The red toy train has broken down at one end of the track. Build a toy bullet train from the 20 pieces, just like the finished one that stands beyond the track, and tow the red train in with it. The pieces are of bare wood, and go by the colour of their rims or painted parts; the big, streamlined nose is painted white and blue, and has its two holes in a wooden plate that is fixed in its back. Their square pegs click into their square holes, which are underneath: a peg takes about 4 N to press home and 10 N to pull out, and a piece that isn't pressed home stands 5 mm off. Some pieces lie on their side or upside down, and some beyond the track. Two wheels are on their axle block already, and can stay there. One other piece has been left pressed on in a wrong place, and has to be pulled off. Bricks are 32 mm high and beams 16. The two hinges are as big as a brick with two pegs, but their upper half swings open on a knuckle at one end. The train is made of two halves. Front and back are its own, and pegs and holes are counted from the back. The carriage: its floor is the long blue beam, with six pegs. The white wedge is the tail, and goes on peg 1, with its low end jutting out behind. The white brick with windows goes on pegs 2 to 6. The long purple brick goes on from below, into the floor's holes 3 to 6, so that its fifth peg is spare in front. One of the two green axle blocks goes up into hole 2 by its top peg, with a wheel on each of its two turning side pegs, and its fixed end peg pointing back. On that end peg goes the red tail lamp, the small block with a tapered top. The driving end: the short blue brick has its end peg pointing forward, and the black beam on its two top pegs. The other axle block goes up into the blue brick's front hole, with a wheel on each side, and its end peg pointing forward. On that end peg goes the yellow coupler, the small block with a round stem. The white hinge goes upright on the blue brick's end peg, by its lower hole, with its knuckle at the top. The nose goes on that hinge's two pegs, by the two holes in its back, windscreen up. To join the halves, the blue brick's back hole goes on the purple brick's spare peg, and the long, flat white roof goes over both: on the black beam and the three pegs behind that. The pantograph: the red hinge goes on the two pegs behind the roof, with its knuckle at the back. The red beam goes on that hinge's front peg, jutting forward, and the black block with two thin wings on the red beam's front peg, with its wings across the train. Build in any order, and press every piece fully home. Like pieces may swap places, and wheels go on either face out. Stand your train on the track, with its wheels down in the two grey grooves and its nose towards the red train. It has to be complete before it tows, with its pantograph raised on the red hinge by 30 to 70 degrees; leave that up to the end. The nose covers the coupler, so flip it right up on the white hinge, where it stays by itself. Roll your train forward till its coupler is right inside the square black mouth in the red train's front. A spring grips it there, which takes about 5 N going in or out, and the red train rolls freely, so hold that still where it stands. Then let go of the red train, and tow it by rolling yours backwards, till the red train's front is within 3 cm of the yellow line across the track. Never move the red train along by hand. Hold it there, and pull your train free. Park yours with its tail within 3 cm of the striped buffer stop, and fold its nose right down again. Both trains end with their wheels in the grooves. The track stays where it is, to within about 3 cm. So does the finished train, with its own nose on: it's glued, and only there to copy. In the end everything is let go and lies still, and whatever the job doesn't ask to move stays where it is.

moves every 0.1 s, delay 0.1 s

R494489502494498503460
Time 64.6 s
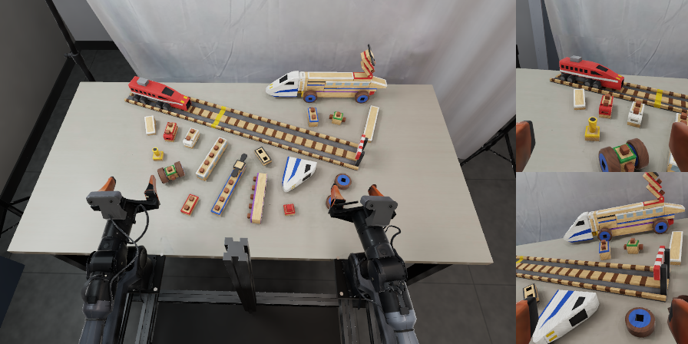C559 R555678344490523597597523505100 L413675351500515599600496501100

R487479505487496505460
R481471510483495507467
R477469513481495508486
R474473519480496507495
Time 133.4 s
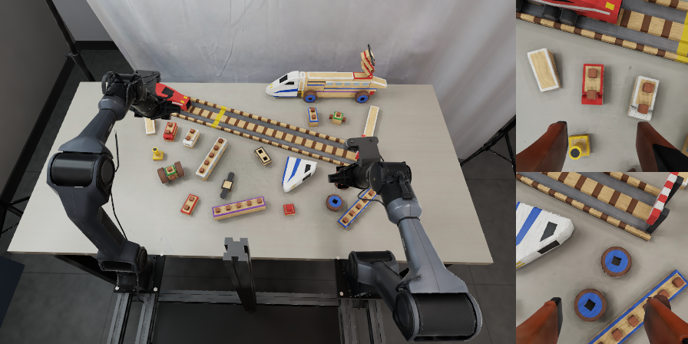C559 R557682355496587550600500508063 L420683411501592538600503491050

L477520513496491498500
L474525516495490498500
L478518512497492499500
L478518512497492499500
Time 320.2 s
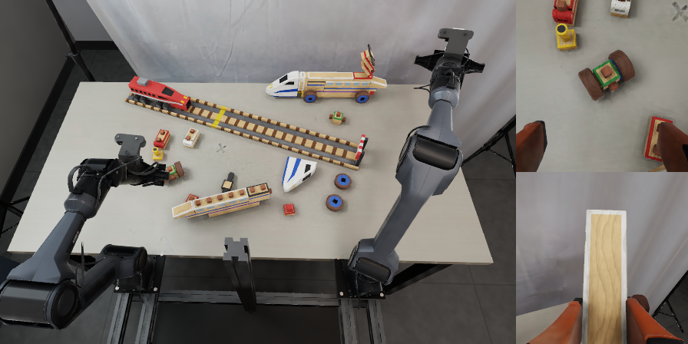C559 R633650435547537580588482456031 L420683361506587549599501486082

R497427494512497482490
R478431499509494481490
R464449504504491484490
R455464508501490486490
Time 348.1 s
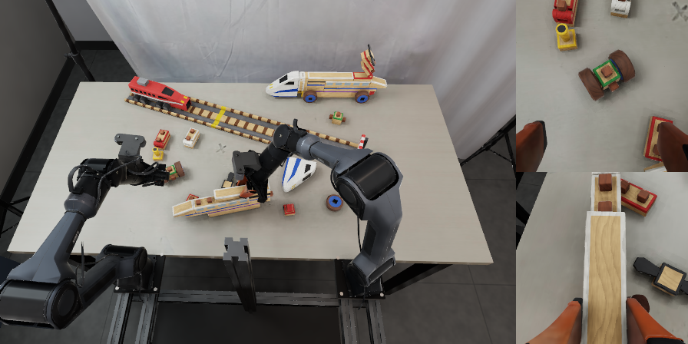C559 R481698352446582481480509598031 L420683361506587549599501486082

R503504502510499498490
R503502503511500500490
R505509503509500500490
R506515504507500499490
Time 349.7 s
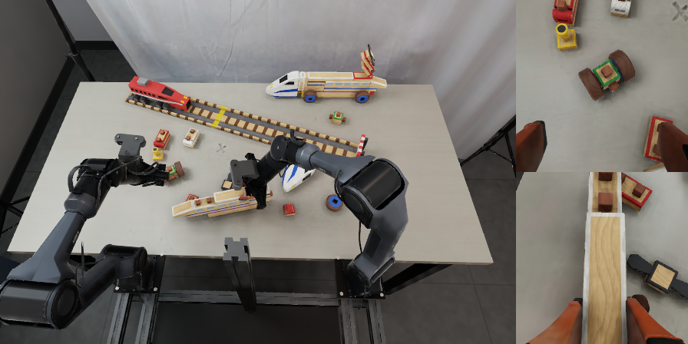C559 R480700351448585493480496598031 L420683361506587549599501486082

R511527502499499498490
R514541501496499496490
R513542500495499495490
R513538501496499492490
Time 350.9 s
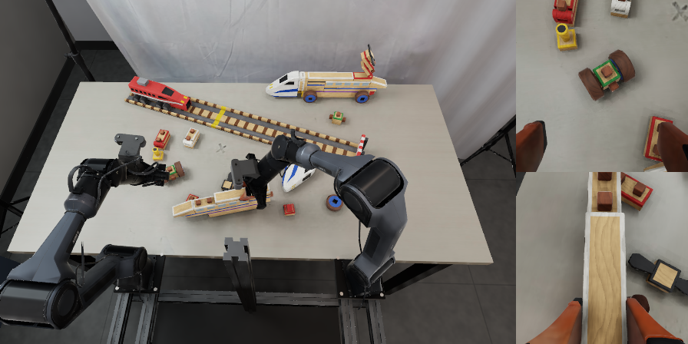C559 R481701351447585491481499598031 L420683361506587549599501486082

R502499503
R502499504
R502499504
R503499504
R502498504
R502498503
R502499503
R502499503
R502498503
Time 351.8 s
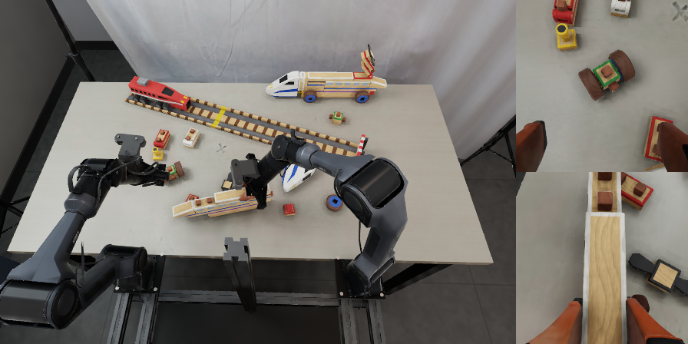C559 R481701351447585491481498598031 L420683361506587549599501486082

R502499503
R501499502
R500499502
R500499502
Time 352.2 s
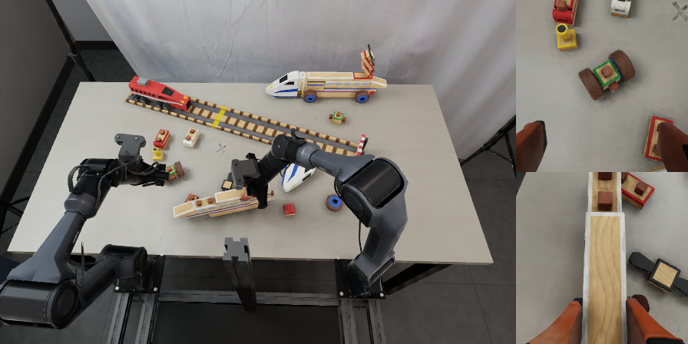C559 R481701351448585491479498598031 L420683361506587549599501486082

R500499502
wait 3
R500499500500500500521 L499498515498501501469
R500499500500500500521 L497496530496502502469
R499499499500500500514 L497494533496502502482
R499500497 L495497536496503502500
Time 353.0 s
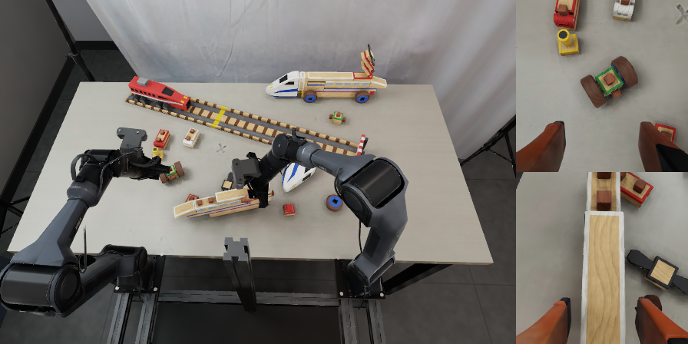C559 R482701352448585491479497598050 L420683366505589546599502486053

R499500497 L495501538495503502500
R499500497 L494502540495503501500
R503494498 L494506540495503500500
R507488499 L494509539494503500500
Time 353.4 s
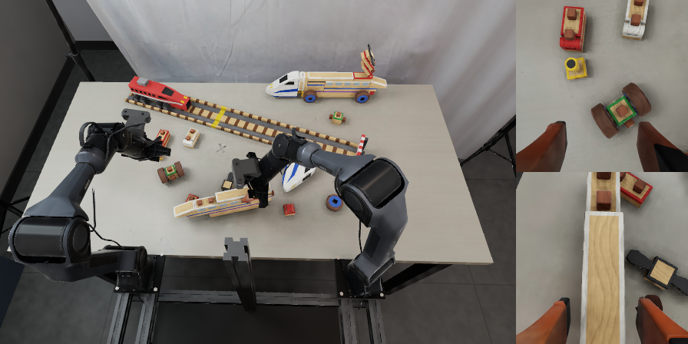C559 R482700352448585491479497598051 L418684378503591541599504483052

R510485500 L494511538494503500500
R517485503498505499500 L493514537495503500500
R522486506498510498500 L492517536495503500500
R524488508497513497500 L492518534495503500500
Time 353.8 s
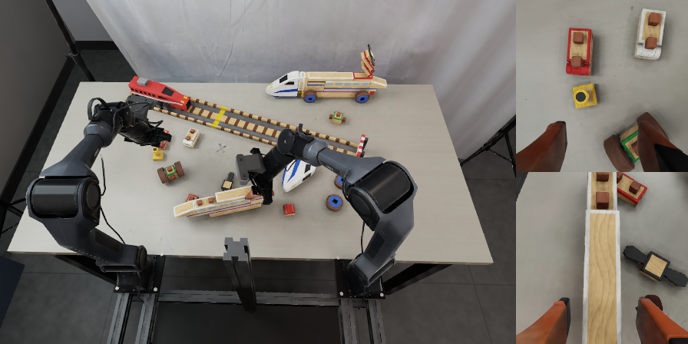C559 R485695353448585493481496598051 L416689393503594534598504480052

R526493506496514496500 L492521533495503500500
R527496504496515496500 L491523531495503499500
R527498504496515496500 L491524530495503499500
R529498504496517496500 L492527526496502499500
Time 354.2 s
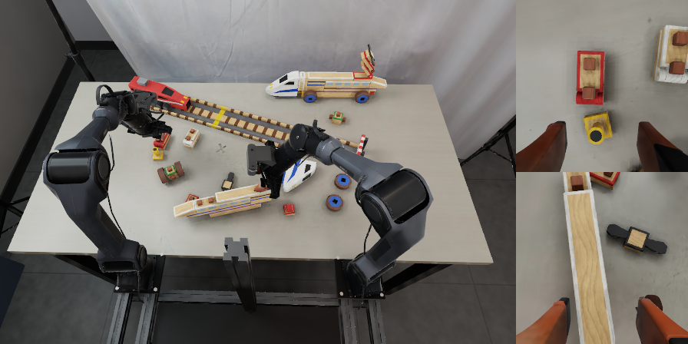C559 R493691357450587501497498600051 L412697404503596529597504476052

R531498505496519496500 L494531524497502499500
R525500503497515497500 L497525517
R526499504497517497500 L499512512
R530499504497519497500 L500501508
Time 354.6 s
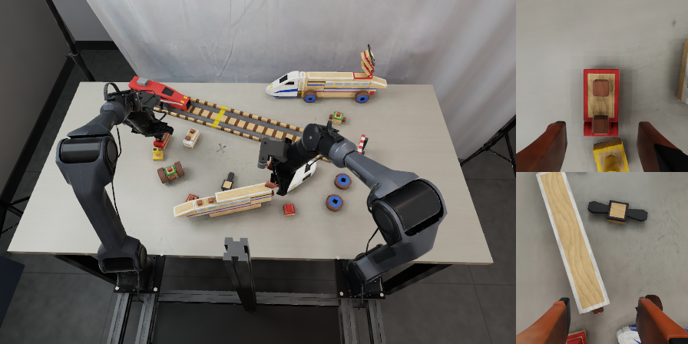C559 R502689358454588508515500599051 L410707410504597523597502474052

R535498505497523497500 L501496506
R536498504497523498500 L501496505
R536498504498524498500 L501496504
R536499504498524498500 L501496504
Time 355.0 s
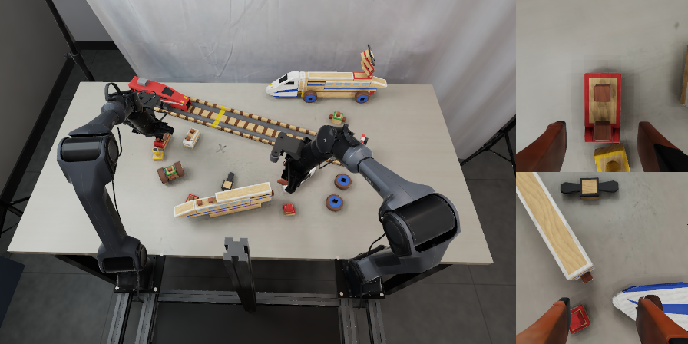C559 R511687359458590515535501594051 L410708411504597523597502474052

R535499503499524498500 L501497503
R535499503500524499500 L500498502
R535499502500525499500
R535499502500525500500
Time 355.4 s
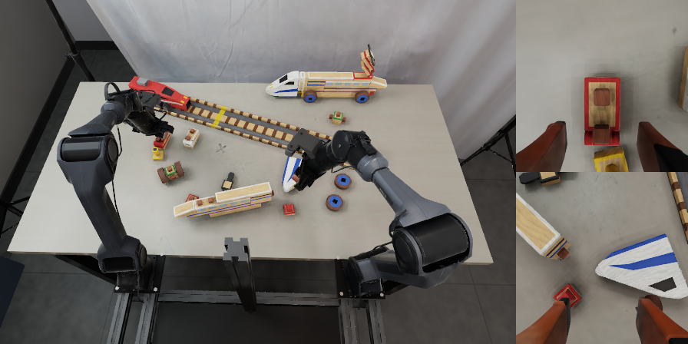C559 R524685360466591525560500580051 L411707412505597525597502474052

R534499501501524500500
R534499500501524500500
R533499499502524501500
R533500498502524501500
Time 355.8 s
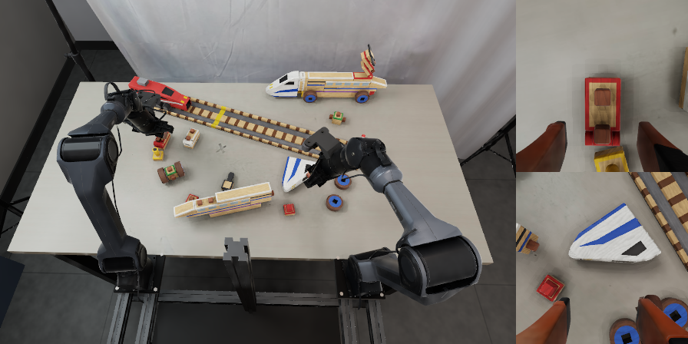C559 R535684359474590534579500561051 L411707412505597525597502474052

R533500497502524501500
R532500496502524501500
R522501498502517501500
R519501498502515501500
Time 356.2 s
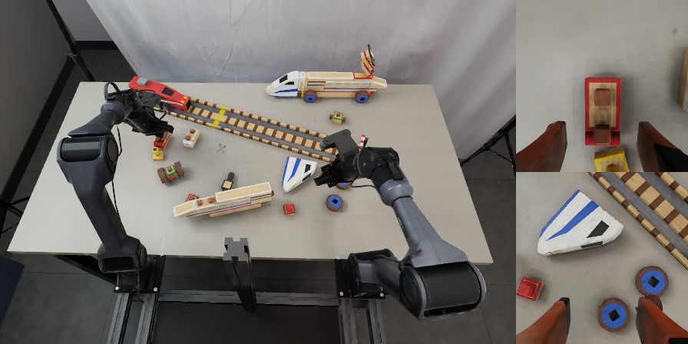C559 R545683358484590541592499538051 L411707412505597525597502474052

R518501498502514501500
R519501498502514501500
R514502499502510501500
R511502499502509501500
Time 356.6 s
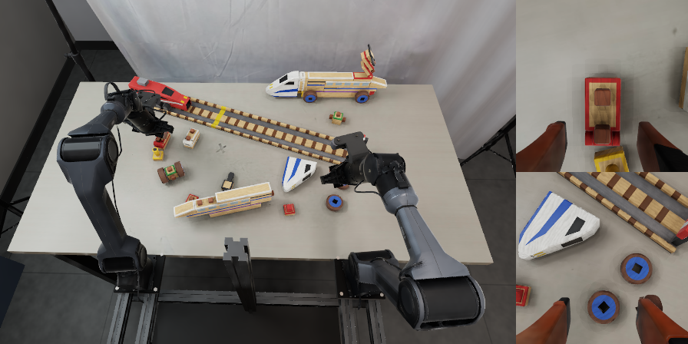C559 R551682356489589545597499524051 L411707412505597525597502474052

R510502499502508501500
R510502499502508501500
R511502499502508500500
R510502499502508500500
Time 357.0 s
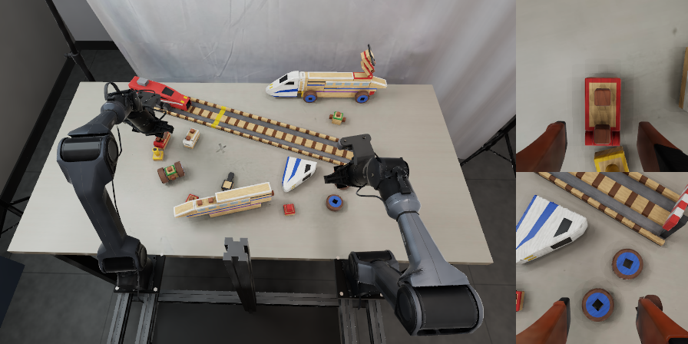C559 R554682355492588547599500516051 L411707412505597525597502474052

R510502499502508500500
R508502499501506501500
R505502500501504501500
R503502501
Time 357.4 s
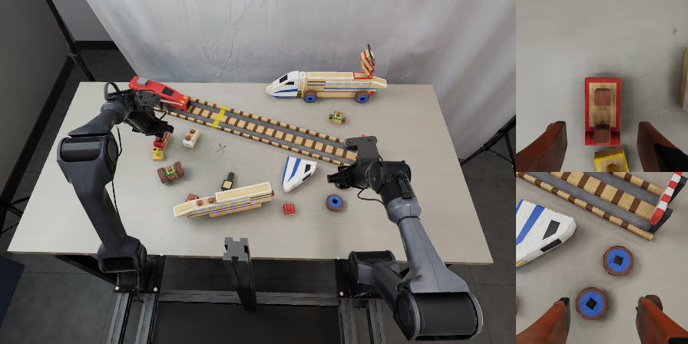C559 R556682355496587549600500509051 L411707412505597525597502474052

R501502501
R500503501
R500503501
R500502501
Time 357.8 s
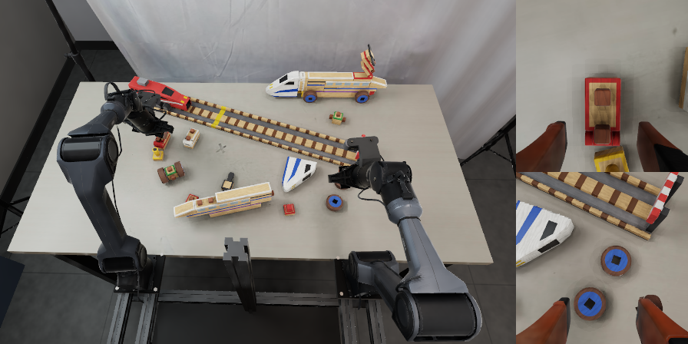C559 R557682355496587549600500508051 L411707412505597525597502474052

hold
hold
hold
hold
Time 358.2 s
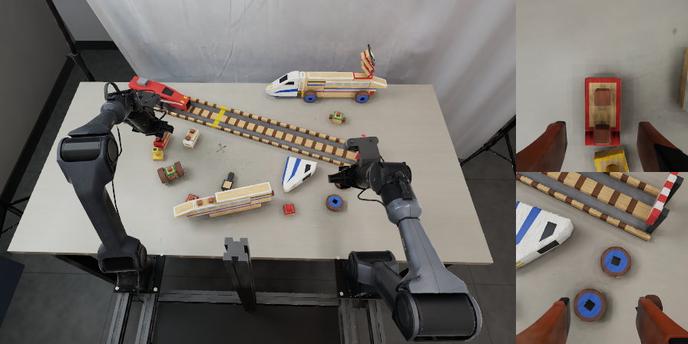C559 R557682355496587550600500508051 L411707412505597525597502474052

L501508502
L501514504
L501518505
L502521503
L502520502
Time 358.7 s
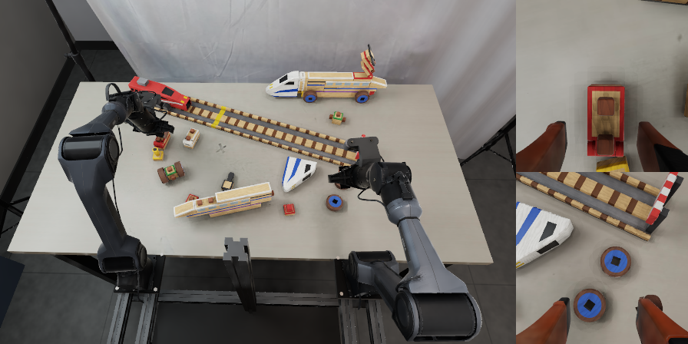C559 R557682355496587550600500508051 L410709414504596526597503475052

L502516500
L502515500
L502514500
L502515499
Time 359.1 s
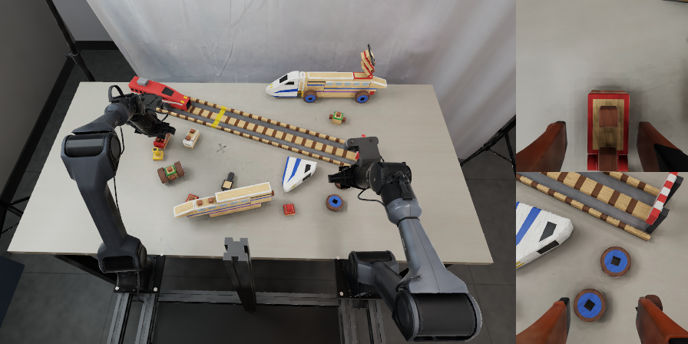C559 R557682355496587550600500508051 L410713415504596527597503475052

L502515499
L502512499
L502511498
L503509497498500500493
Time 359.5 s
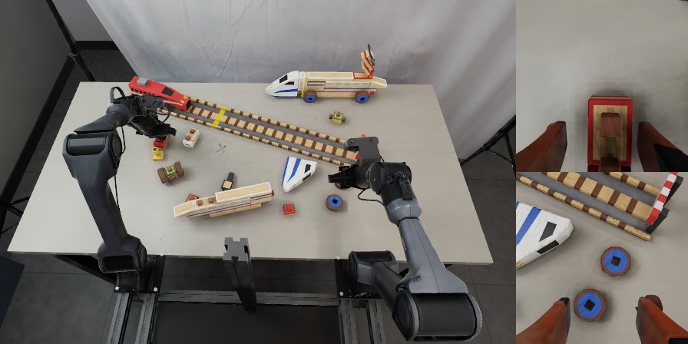C559 R557682355496587550600500508051 L410715416504596527597503475052

L503508497498500500493
L503507497498500500468
L503507496498501500471
L503506497498501500485
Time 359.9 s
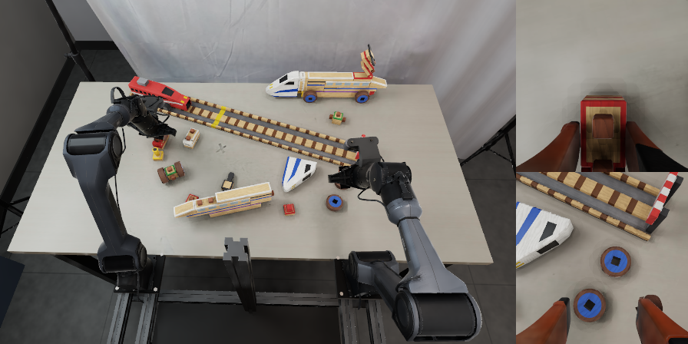C559 R557682355496587550600500508051 L410715416504596527597503475032

L502506497498501500487
L502506497498500500487
L502505497498500500487
L502505497
L502505497
L502505498
L502504498
L502504498
L502504498
L502504498
L502504498
L502504498
L502504498
L502504498
L502504498
L502504498
L503493497
L503482497499501500490
L515467494502505500490
L523452494505509500490
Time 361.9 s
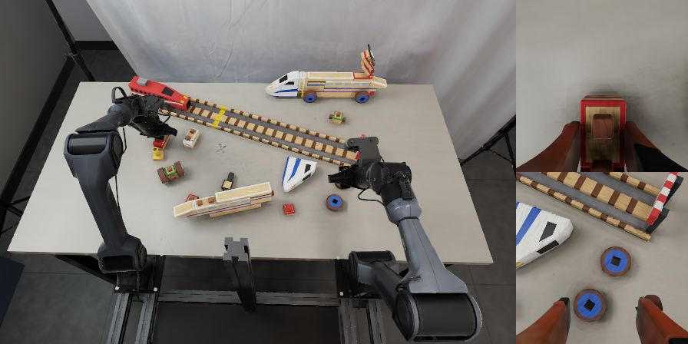C559 R557682355496587550600500508051 L412715415505597525597502474031

L532440492511513501490
L538436490514515501490
L542439484514517501490
L543441481514518500490
